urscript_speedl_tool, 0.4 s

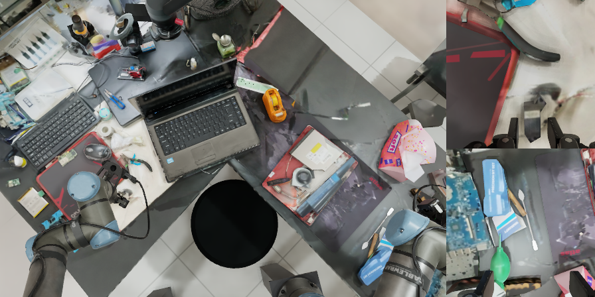R 541 967 6, 0 100 0, -56 0 83, 76. L -356 1206 103, 0 100 1, 89 0 -46, 32. Camera 1241, 0 98 22, 100 0 0

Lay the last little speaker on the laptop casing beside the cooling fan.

speedl(in_tool([0.000, 0.000, 0.000, 0.00, 0.00, 0.00]), a=5) # right
rq_move(36) # right
speedl(in_tool([0.000, 0.000, 0.013, 0.00, 0.00, 0.00]), a=5) # left
rq_move(161) # left
